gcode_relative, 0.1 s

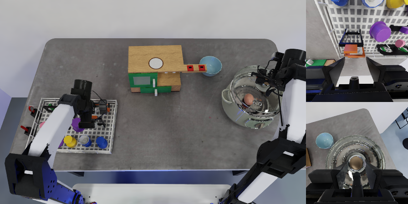R 450 -466 217, 46 -17 -87, -34 -94 0, 45. L 386 262 110, 38 0 -93, 1 100 0, 67. Camera -4 8 915, 46 -1 -89, 0 -100 1

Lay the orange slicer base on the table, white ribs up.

T1 G91 G1 X0.0 Y-0.2 Z0.4 A0.0 B0.0 C0.0 S0.0
T2 G91 G1 X0.0 Y0.0 Z0.0 A0.0 B0.0 C0.0 S65.2
